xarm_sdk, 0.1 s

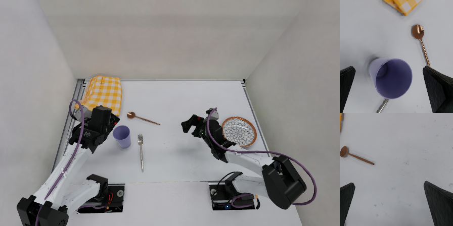R 304 -123 130, 88 34 -34, 11 -83 -54, 96. L 258 284 200, 71 31 -63, 65 -64 42, 96. Camera -192 15 950, 57 -3 -82, -2 -100 2
right.set_servo_cartesian([304.1, -123.3, 129.7, -122.0, -50.1, -43.3])
right.set_gripper_position(846)
left.set_servo_cartesian([258.1, 284.2, 199.6, 146.6, -40.8, 68.9])
left.set_gripper_position(850)

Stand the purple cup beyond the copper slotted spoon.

left.set_servo_cartesian([243.8, 259.6, 197.0, 162.3, -46.9, 53.4])
